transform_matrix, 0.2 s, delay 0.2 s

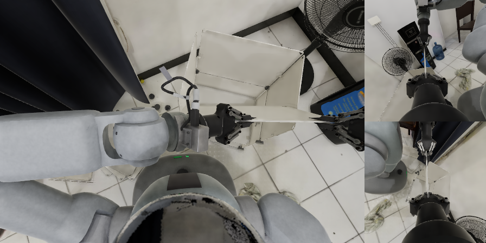R 238 -324 798, 41 39 -83, 90 -2 43, 5. L 248 -181 787, 19 -87 -46, -90 3 -43, 5. Camera 136 5 1243, 24 -1 -97, -4 -100 0
right matrix: -0.146 0.902 0.406 0.238 0.922 -0.025 0.387 -0.324 0.359 0.431 -0.828 0.798; gripper: 0.005
left matrix: -0.389 -0.901 0.192 0.248 -0.500 0.031 -0.866 -0.181 0.774 -0.432 -0.462 0.787; gripper: 0.005

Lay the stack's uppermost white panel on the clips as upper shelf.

right matrix: -0.120 0.787 0.605 0.256 0.937 -0.112 0.331 -0.335 0.328 0.606 -0.724 0.773; gripper: 0.000
left matrix: -0.580 -0.789 0.201 0.282 -0.453 0.108 -0.885 -0.192 0.677 -0.604 -0.420 0.768; gripper: 0.000
